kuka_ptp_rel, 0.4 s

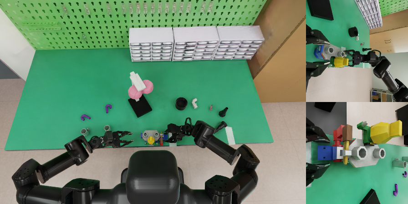R joints -34 -48 69 -94 -19 14 43, 380 -91 24, -1 67 -74, 100 2 0, 46. L joints -23 75 -69 -112 41 -15 -23, 339 129 158, 27 -90 -35, -96 -26 -8, 38. Camera 28 -7 1248, 45 0 -89, 0 -100 0

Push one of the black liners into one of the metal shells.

R: PTP_REL {A1 -0.62, A2 -5.38, A3 -1.65, A4 -4.30, A5 -1.91, A6 0.05, A7 1.81}
R: GRIP(47.6)
L: PTP_REL {A1 5.96, A2 2.31, A3 -1.67, A4 3.22, A5 0.92, A6 -10.22, A7 7.83}
L: GRIP(45.8)
